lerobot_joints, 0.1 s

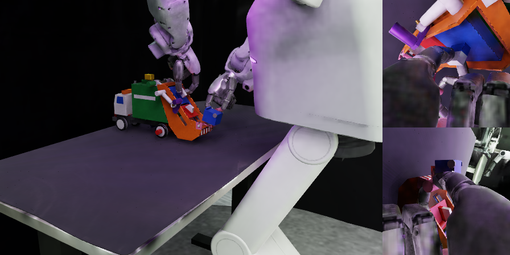R joints 96 -51 -38 106 -42 -1 -6, 324 -64 93, -45 70 -56, -80 -3 61, 12, tips -36 -85 195, -33 -103 194, -18 -75 99, 1 -78 91, 19 -87 80. L joints 124 -19 -52 97 -123 -15 12, 421 8 150, 34 2 -94, 4 -100 -1, 10, tips -39 86 193, -38 104 193, -17 75 101, 3 76 93, 21 82 84. Camera -227 922 338, 54 -80 -26, -83 -56 0
{"right_j1.pos": 95.7, "right_j2.pos": -50.7, "right_j3.pos": -37.5, "right_j4.pos": 105.9, "right_j5.pos": -41.9, "right_j6.pos": -1.0, "right_j7.pos": -6.3, "right_grip.pos": 13, "right_thumb_x.pos": -35.9, "right_thumb_y.pos": -84.8, "right_thumb_z.pos": 195.1, "right_index_x.pos": -32.9, "right_index_y.pos": -102.7, "right_index_z.pos": 193.8, "right_middle_x.pos": -17.5, "right_middle_y.pos": -74.8, "right_middle_z.pos": 99.2, "right_ring_x.pos": 1.1, "right_ring_y.pos": -78.5, "right_ring_z.pos": 90.6, "right_little_x.pos": 19.3, "right_little_y.pos": -86.8, "right_little_z.pos": 80.1, "left_j1.pos": 123.9, "left_j2.pos": -18.7, "left_j3.pos": -51.7, "left_j4.pos": 97.4, "left_j5.pos": -123.3, "left_j6.pos": -14.6, "left_j7.pos": 11.6, "left_grip.pos": 11, "left_thumb_x.pos": -39.1, "left_thumb_y.pos": 86.1, "left_thumb_z.pos": 192.6, "left_index_x.pos": -38.4, "left_index_y.pos": 103.8, "left_index_z.pos": 192.8, "left_middle_x.pos": -16.6, "left_middle_y.pos": 74.7, "left_middle_z.pos": 100.7, "left_ring_x.pos": 2.8, "left_ring_y.pos": 75.5, "left_ring_z.pos": 92.7, "left_little_x.pos": 20.6, "left_little_y.pos": 82.5, "left_little_z.pos": 84.1}

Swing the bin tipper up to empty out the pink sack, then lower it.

{"right_j1.pos": 95.4, "right_j2.pos": -50.8, "right_j3.pos": -37.7, "right_j4.pos": 106.2, "right_j5.pos": -42.2, "right_j6.pos": -1.5, "right_j7.pos": -6.3, "right_grip.pos": 0, "right_thumb_x.pos": -35.9, "right_thumb_y.pos": -84.8, "right_thumb_z.pos": 195.1, "right_index_x.pos": -32.8, "right_index_y.pos": -102.4, "right_index_z.pos": 193.7, "right_middle_x.pos": -17.5, "right_middle_y.pos": -74.8, "right_middle_z.pos": 99.2, "right_ring_x.pos": 1.1, "right_ring_y.pos": -78.4, "right_ring_z.pos": 90.7, "right_little_x.pos": 19.3, "right_little_y.pos": -86.8, "right_little_z.pos": 80.0, "left_j1.pos": 123.9, "left_j2.pos": -18.7, "left_j3.pos": -51.7, "left_j4.pos": 97.4, "left_j5.pos": -123.3, "left_j6.pos": -14.6, "left_j7.pos": 11.6, "left_grip.pos": 0, "left_thumb_x.pos": -39.1, "left_thumb_y.pos": 86.0, "left_thumb_z.pos": 192.6, "left_index_x.pos": -38.3, "left_index_y.pos": 103.5, "left_index_z.pos": 192.6, "left_middle_x.pos": -16.6, "left_middle_y.pos": 74.7, "left_middle_z.pos": 100.7, "left_ring_x.pos": 2.8, "left_ring_y.pos": 75.5, "left_ring_z.pos": 92.7, "left_little_x.pos": 20.6, "left_little_y.pos": 82.5, "left_little_z.pos": 84.1}
